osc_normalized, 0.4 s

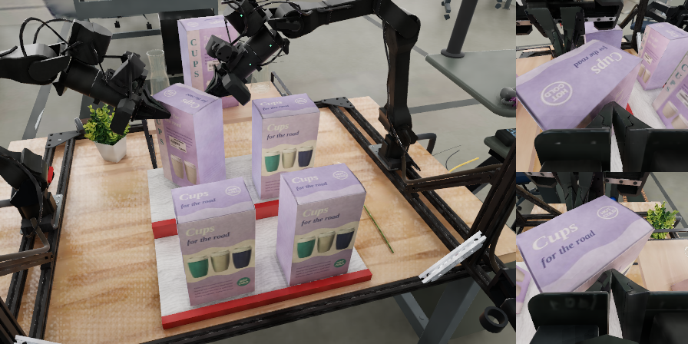R 30 49 264, 3 77 -64, 100 -4 1, 0. L -16 145 260, -19 -85 -48, -98 21 0, 0. Camera -753 153 671, 76 -22 -62, -27 -96 1

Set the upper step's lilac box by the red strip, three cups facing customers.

[-0.068, -0.024, 0.009, -0.041, -0.068, -0.053, 1.00, 0.015, 0.022, 0.008, 0.044, -0.018, -0.140, 1.00]
